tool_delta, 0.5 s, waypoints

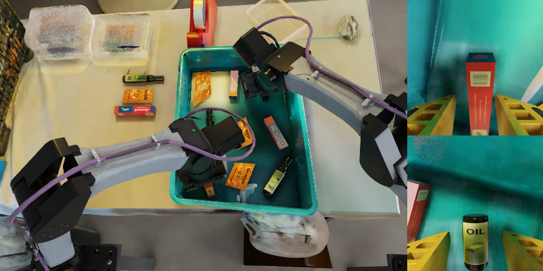R 53 830 445, -9 93 36, 97 0 24, 51. L -97 831 202, -2 100 -2, 95 3 32, 38. Camera 846, -11 93 35, 99 12 0

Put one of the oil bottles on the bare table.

R496499502500499500468 L501504502499501500478
